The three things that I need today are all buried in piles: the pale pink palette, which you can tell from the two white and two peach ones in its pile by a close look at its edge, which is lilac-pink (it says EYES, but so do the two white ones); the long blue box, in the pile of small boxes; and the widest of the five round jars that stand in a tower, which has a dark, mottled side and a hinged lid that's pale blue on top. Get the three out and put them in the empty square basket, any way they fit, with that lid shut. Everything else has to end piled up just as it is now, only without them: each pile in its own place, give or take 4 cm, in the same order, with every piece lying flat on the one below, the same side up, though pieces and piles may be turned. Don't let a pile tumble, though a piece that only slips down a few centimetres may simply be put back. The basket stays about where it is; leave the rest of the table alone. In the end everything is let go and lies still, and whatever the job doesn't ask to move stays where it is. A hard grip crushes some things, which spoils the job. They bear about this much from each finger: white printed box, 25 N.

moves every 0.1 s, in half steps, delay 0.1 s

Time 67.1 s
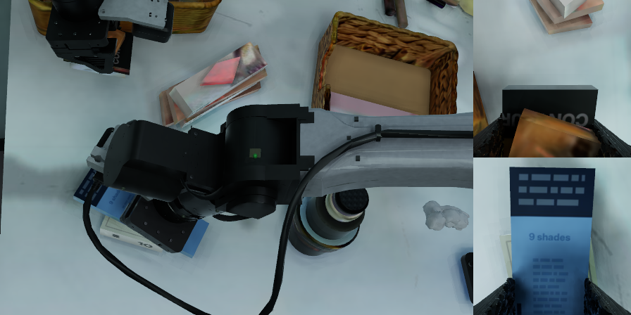C563 R516668306466593513544504590047 L499659354538593497492500400052

R541374513
R579372523500492498500
R599352534500490500500
R608340540501488506500
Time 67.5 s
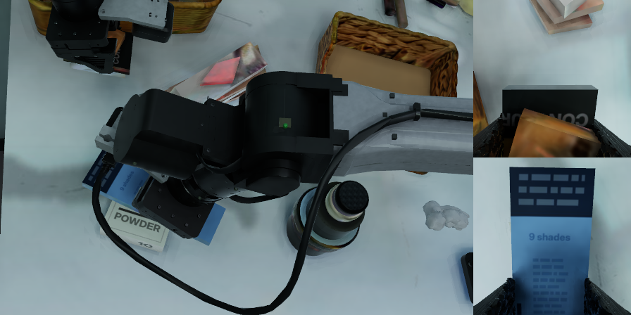C563 R520655307468594511543503590047 L499659354538593497492500400052

R616350539501488506500
R627386541500486500500
R632414547499484496500
R638450558501482496500 L504500489
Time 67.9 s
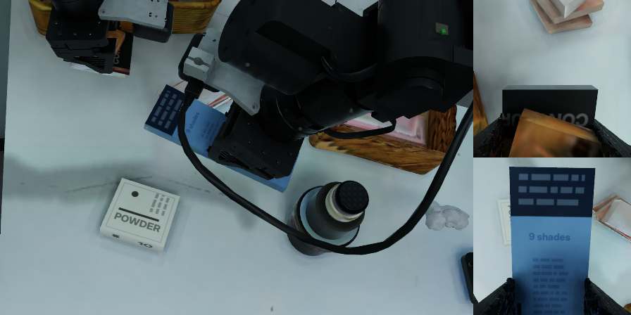C563 R535633316464593511539504592047 L499659354538593497492500400052

R639468566502482498500 L507502481500504500500
R633496569502480500500 L518506450500508500500
R620510571501480504500 L526510425500512500500
R605528571501478508500 L542510389502518500500
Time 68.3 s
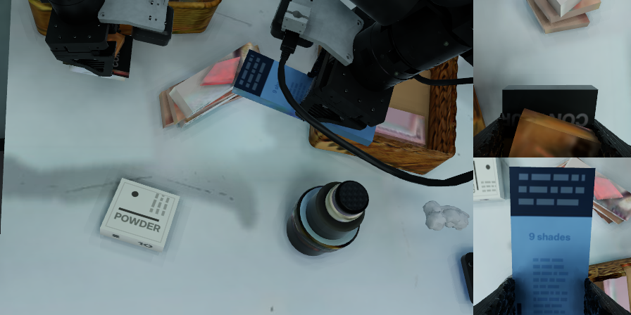C563 R558631328469595508536504593047 L500660351537593495490499400052

R588536576504478513500 L552506378504520497500
R580536578507478515500 L555508373505520495500
R576534578509476519500 L554510377505518495500
R575532581511476518500 L548514388505514495500
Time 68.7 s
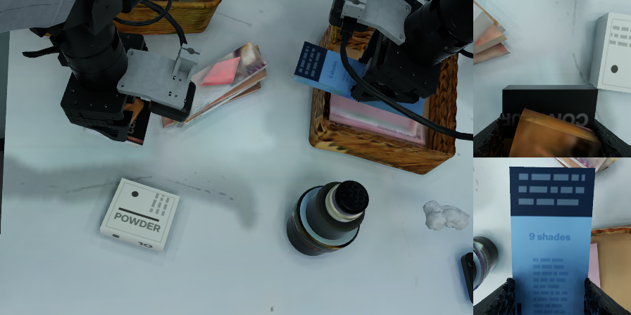C563 R577641342472596503532506594047 L507661330534593489477497403052

R577534580511476518500 L546512399505512495500
R570530575511476516500 L539510418505508493500
R564530568513476516500 L533508433505504493500
R548526555511476514500 L525506455503502493500
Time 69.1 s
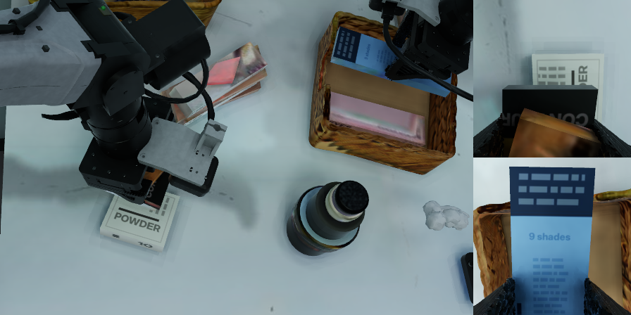C563 R593648355469595502528507596047 L513663314533593486467498406052

R540530544508478511500 L519504470503500495500
R521526529506480509500 L513504484503498495500
R513524518503484508500 L509504490503498495500
R503516506503488508500 L505504493503498495500
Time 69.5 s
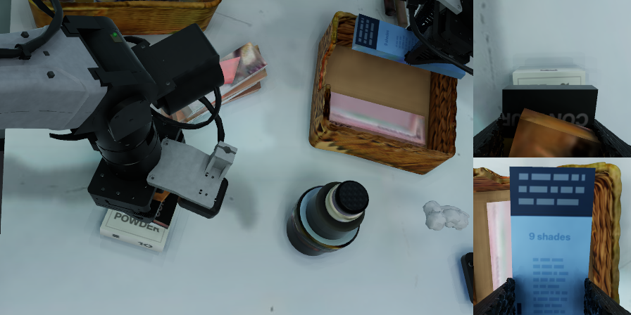C563 R601651363467594503522505597047 L515663309533593486466498406052

R498512498501492508500 L503504493
R495510497501496506500 L503504493
R495510495499498506500 L503504493503502495500
R495510497499498506500 L505500493
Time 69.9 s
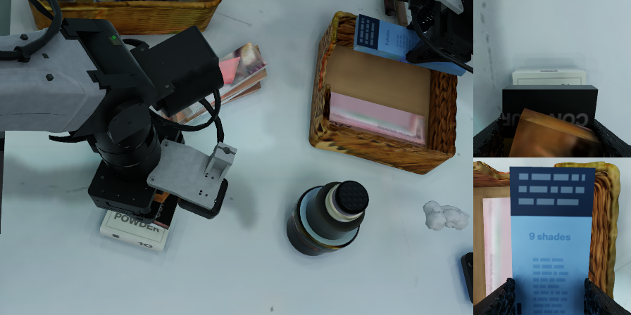C563 R601652364466594503519504598047 L515664309534593487467498406052

R495510495499498506500 L506498497
R497508496 L504498499
R498504498
hold
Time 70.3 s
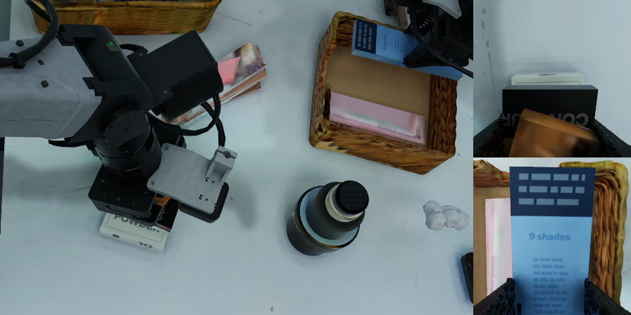C563 R601653363464593501518505598047 L516663309535593487466500406052

R498496502
hold
hold
hold
